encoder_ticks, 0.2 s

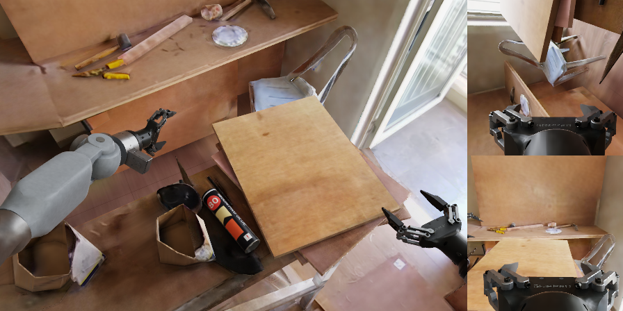R joints -104 57 71 134 42 -33 -24, 423 -329 208, 93 29 -24, 30 -95 1, 102. L joints 156 48 -89 -64 0 -13 3, 788 186 99, 71 -49 -51, -33 41 -85, 102. Camera 88 78 869, 60 -7 -80, -11 -99 0
863,2699,2851,3574,2526,1677,1779,102,3818,2591,1036,1324,2047,1900,2086,102

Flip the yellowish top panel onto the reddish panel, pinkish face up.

863,2699,2851,3574,2526,1677,1779,102,3831,2676,1057,1378,2092,1862,2048,102
